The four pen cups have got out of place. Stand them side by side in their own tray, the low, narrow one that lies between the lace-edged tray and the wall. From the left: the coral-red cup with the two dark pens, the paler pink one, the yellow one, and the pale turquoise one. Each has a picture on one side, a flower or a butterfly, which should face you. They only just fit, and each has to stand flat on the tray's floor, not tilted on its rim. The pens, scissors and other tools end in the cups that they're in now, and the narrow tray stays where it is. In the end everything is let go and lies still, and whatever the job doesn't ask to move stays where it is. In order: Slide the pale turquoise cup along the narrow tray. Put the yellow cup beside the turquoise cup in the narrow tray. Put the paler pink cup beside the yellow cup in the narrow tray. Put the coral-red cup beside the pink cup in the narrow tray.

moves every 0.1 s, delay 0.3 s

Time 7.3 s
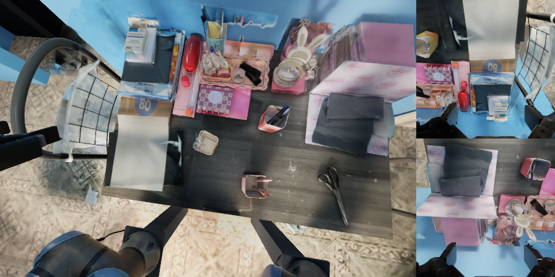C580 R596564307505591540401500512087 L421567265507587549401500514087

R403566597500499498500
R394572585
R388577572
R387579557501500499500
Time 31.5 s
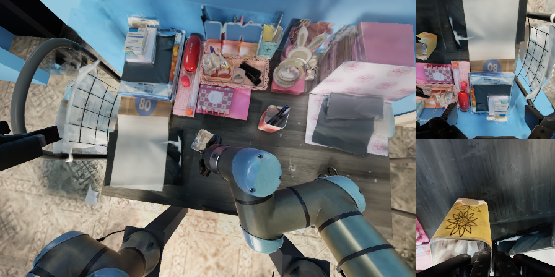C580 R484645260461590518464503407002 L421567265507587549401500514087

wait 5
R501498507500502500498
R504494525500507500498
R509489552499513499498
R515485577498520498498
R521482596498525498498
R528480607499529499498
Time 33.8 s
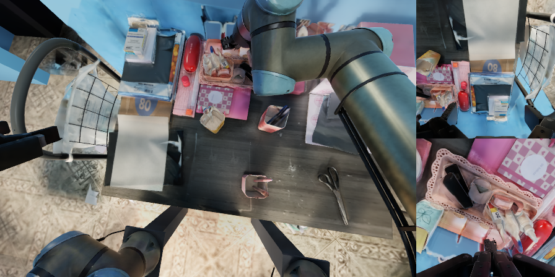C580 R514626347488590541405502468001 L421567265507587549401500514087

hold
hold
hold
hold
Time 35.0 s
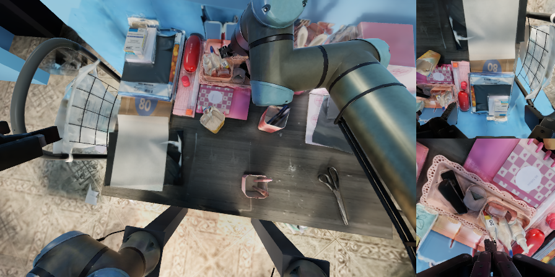C580 R510628336485591539409503458001 L421567265507587549401500514087

R470510406503475498500
R475511409503476499500
R480510420503479499500
R486509436502484500500
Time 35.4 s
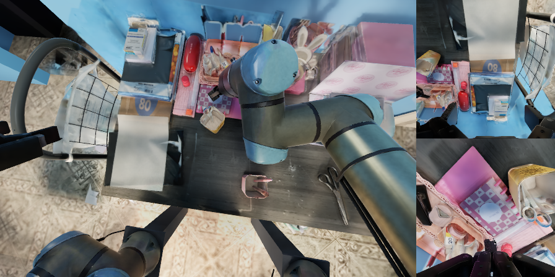C580 R498632305475590536426506433001 L421567265507587549401500514087

R491506459502490500500
R496502481501495500500
R498499495
R498498499
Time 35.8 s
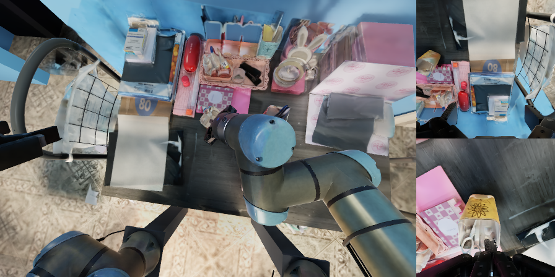C580 R493636280469589532442509419001 L421567265507587549401500514087

R498498499
R498498499
hold
hold
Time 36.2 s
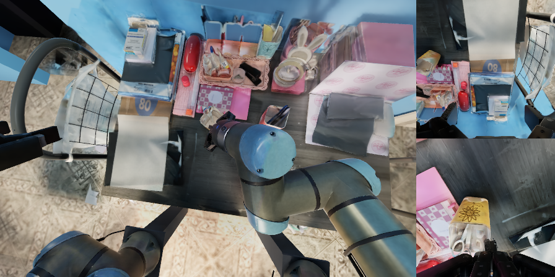C580 R492636279468589532443509418001 L421567265507587549401500514087

hold
hold
R499506501500500500528
R499512503500500500528
R498516504499500500526
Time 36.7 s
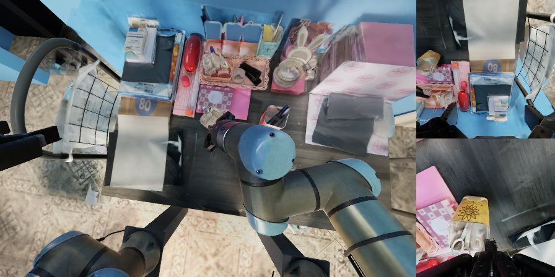C580 R492635279468589532443510418001 L421567265507587549401500514087

R499517503499500500514
R498517503499499500500
R498517504
R497517504
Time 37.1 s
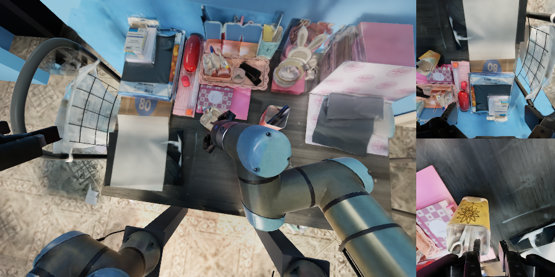C580 R491640280468589532443509418028 L421567265507587549401500514087

R496516505
R495516505
R495516506
R495515506
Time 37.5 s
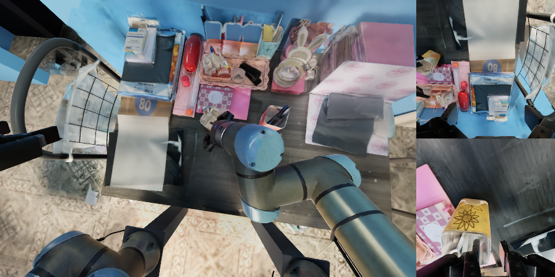C580 R490645281468589532444509418028 L421567265507587549401500514087

R497511504
R498507503
R500503501499500499472
R500502501499500499472
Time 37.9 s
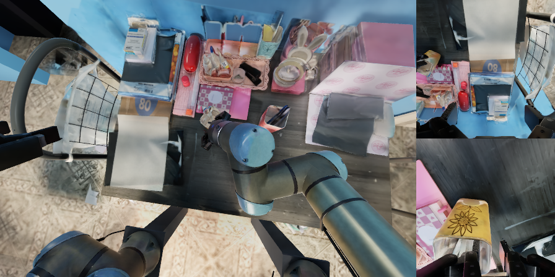C580 R489650283468589532444509418028 L421567265507587549401500514087

R500501500499500499474
R500501501500500500489
hold
hold
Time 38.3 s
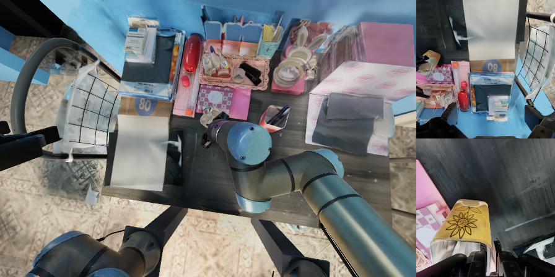C580 R489651283468590531444509418003 L421567265507587549401500514087

hold
hold
hold
hold
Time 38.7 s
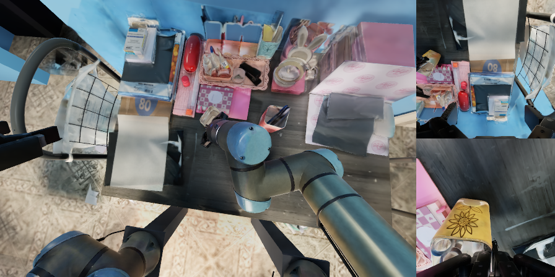C580 R488651283468590531444509418003 L421567265507587549401500514087

hold
R500495500
R500489500
R500486500
R500483502500500501498
R501483502499500502498
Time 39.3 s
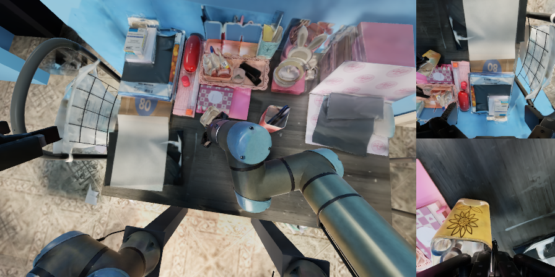C580 R489650283468590530444508417003 L421567265507587549401500514087

R501481503498500502498
R501481503498500502498
R501480504498500502498
R501484503
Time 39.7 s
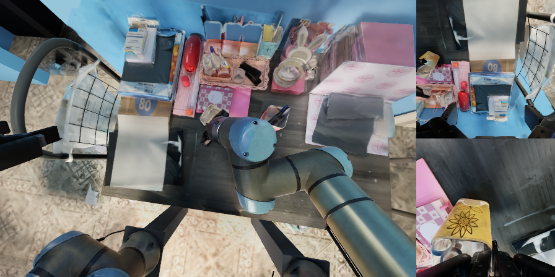C580 R489645283467590529444506417003 L421567265507587549401500514087

R500490502
R500495501
R500497501
R500497500
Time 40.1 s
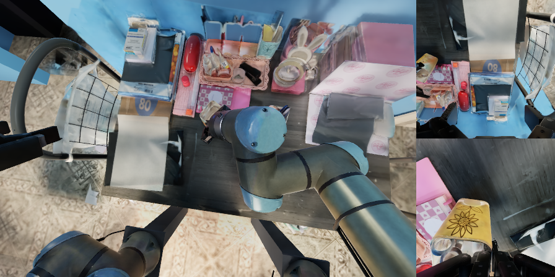C580 R489640284466590527444503417003 L421567265507587549401500514087

R499497500
R499497500
R499498500
hold
hold
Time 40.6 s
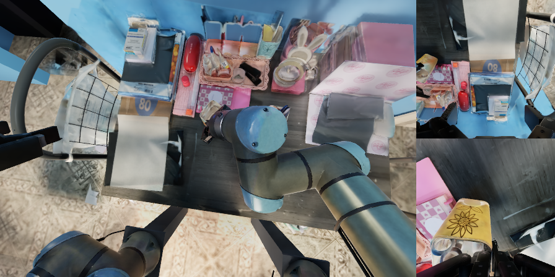C580 R489640284466590527444503417003 L421567265507587549401500514087

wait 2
R504496512499503500498
R517486539499509499498
R535475572500517499498
R549469589501521499498
R551469584501521499498
R539478558500515499498
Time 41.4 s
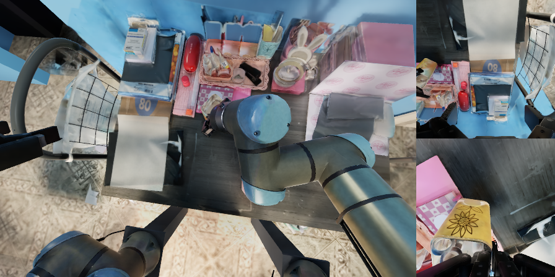C580 R494634296469590530436504423003 L421567265507587549401500514087

R520491527499508499498
R506501506
R502503500
R501503500
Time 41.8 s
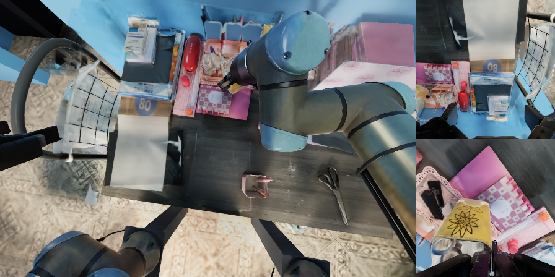C580 R508625320476590537422505437003 L421567265507587549401500514087

R501503500
R501502500
hold
R502501507500502500498
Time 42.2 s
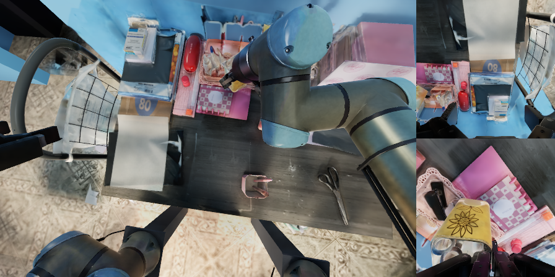C580 R508625320477590536422505438003 L421567265507587549401500514087

R506502527500509500498
R511504554500517499498
R515507576500525499498
R517512587501530499498
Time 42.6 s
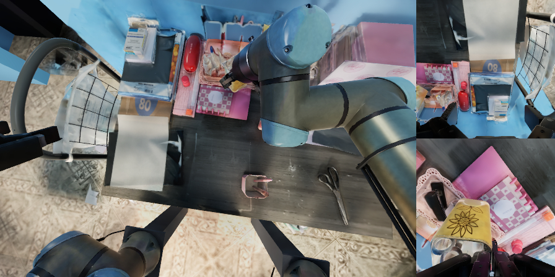C580 R509626322478590537420505440003 L421567265507587549401500514087

R518516589502533500498
R518520583504533501498
R516520571505529501498
R512518554505524501498
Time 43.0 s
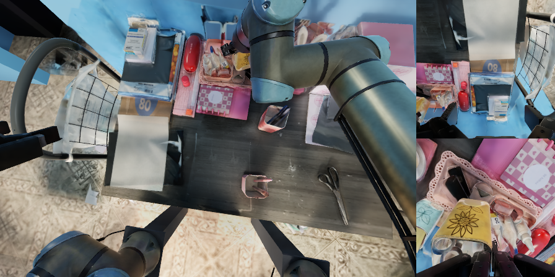C580 R516629352493590543404506472003 L421567265507587549401500514087

R507512534503515501498
R502506514501507501498
R500502503
hold
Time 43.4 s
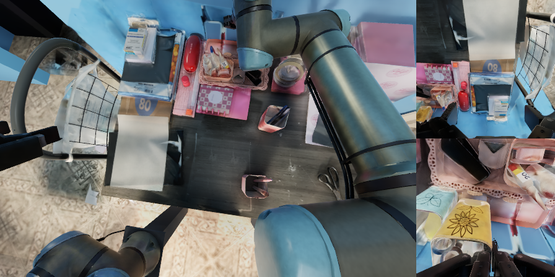C580 R521636374507587548400506504003 L421567265507587549401500514087

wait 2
R500505500
R501511500
R502514499
R503514499
R503512499
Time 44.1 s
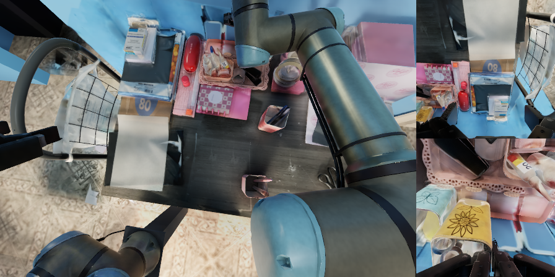C580 R521637375507587548400505505003 L421567265507587549401500514087

R502512500
R502511500
R502510500
R502508500
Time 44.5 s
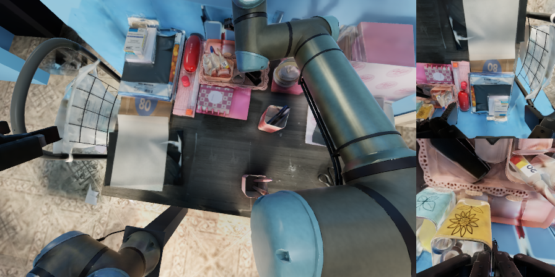C580 R522642374507587548400505505003 L421567265507587549401500514087

R501507499
R501507499
R501507499
R501506500
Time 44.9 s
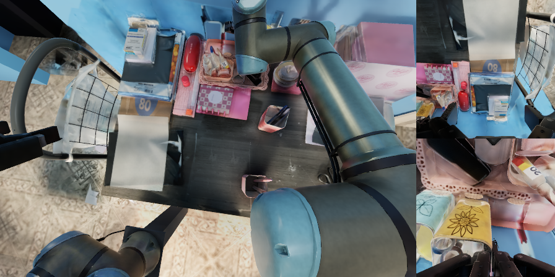C580 R522645374507587548400505505003 L421567265507587549401500514087

R501505499
R500505498
R500505498
R500502499
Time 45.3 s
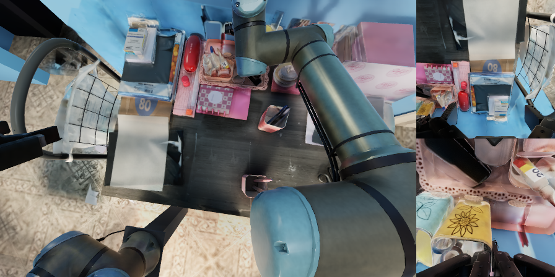C580 R522646374507587548400505505003 L421567265507587549401500514087

R501502499
R501503499499499499498
R501503499
R501502500
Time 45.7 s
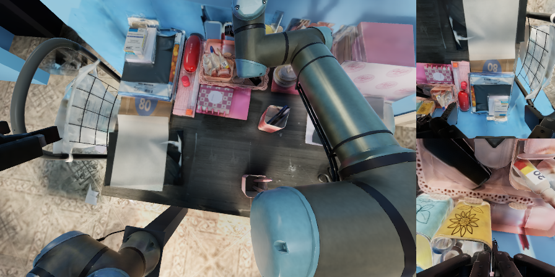C580 R522648374507587548400505505003 L421567265507587549401500514087

R501502500499500500498
R501502501
R501502502498500501498
R501502502
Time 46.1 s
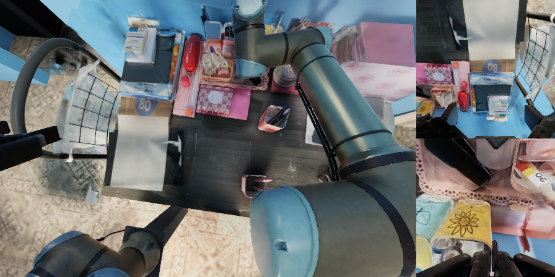C580 R523648374507588547400506504003 L421567265507587549401500514087

R501502502497500501498
R501502502
R501502503498501500498
R501502502498501500498
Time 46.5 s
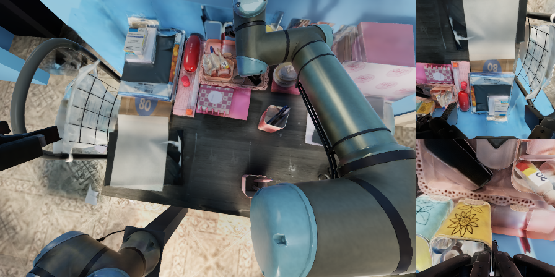C580 R523649374507589545400505504003 L421567265507587549401500514087

hold
hold
hold
hold
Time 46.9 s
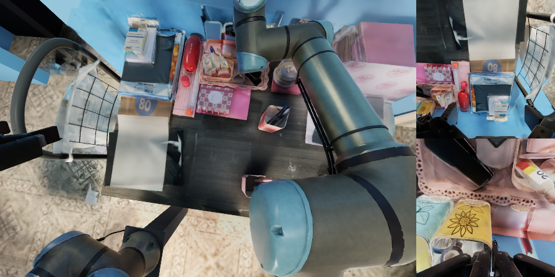C580 R523650375507590543400506505003 L421567265507587549401500514087

R500501500500500500514
R500501500500500500514
R500500500500500500514
hold
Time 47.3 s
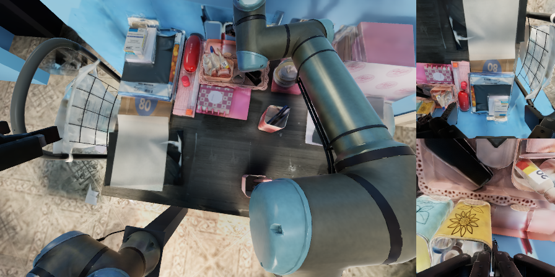C580 R523650375507590543400506505003 L421567265507587549401500514087

hold
hold
hold
hold
